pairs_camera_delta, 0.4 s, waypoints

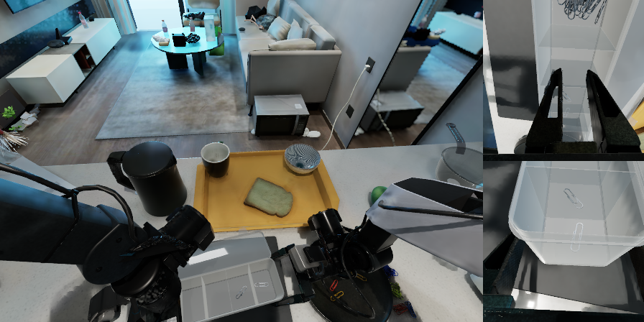R 67 271 485, -91 40 14, -22 -73 65, 78. L -124 259 395, 1 68 73, -29 -70 65, 19. Camera 573, 0 -68 -74

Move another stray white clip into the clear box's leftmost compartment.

R: position x=+1 y=-1 z=+1 rotation rx=+0.2 ry=+0.2 rz=-0.1 grip=-17 | L: position x=+120 y=-15 z=+28 rotation rx=+0.9 ry=-3.6 rz=-4.6 grip=+1
